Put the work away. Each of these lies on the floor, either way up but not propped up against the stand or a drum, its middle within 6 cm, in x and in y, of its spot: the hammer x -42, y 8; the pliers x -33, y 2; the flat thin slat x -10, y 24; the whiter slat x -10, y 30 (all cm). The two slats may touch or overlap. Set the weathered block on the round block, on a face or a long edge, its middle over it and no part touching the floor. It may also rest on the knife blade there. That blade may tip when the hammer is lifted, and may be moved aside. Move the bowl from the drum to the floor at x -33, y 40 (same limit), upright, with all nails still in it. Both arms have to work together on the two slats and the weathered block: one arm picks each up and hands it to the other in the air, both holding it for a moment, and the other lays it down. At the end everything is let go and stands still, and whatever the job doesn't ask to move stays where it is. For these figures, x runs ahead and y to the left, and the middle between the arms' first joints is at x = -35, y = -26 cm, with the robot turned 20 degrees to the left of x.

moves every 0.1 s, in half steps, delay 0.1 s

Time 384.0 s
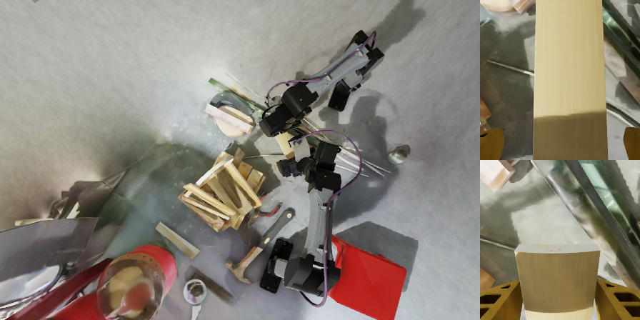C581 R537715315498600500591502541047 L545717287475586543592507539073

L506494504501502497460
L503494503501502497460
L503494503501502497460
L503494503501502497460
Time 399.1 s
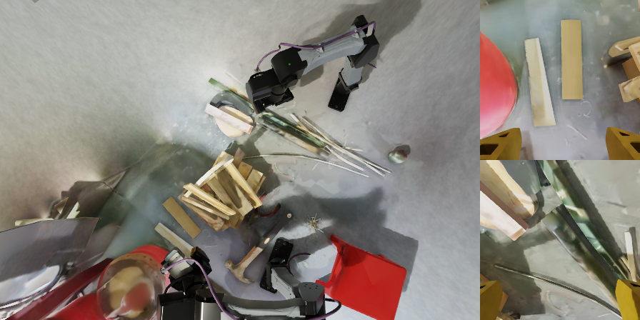C581 R528707335498600499591502541079 L455701203465583543574497567057

done
